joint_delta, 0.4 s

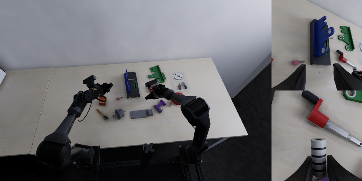R joints 32 110 -66 -24 34 30, 381 -122 77, 42 -2 -91, 33 -93 17, 18. L joints -11 72 -49 -28 27 -10, 340 190 245, 69 -33 -64, 9 -84 54, 39. Camera -173 20 1005, 54 0 -84, -2 -100 -1

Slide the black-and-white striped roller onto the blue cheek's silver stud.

R500593378412392152482 L500500500500500500499
